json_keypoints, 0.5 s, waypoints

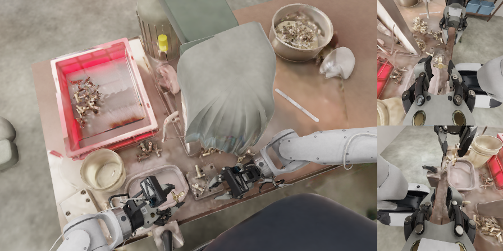R 275 -76 150, 1 91 -40, 100 -2 -2, 28. L 308 29 183, 5 -91 -42, -100 -8 5, 37. Camera 203 42 937, 34 -17 -92, -45 -89 0
{"right": {"points": [273.7, -185.8, 198.2, 251.0, -75.7, 150.0, 298.9, -76.5, 149.2]}, "left": {"points": [302.1, 138.1, 233.7, 280.2, 27.1, 184.5, 336.5, 31.6, 181.8]}}

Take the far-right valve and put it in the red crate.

{"right": {"points": [235.7, -276.1, 217.8, 251.6, -179.1, 145.9, 289.3, -196.4, 142.9]}, "left": {"points": [454.9, 158.4, 280.9, 488.0, 69.6, 206.7, 504.9, 80.0, 204.4]}}
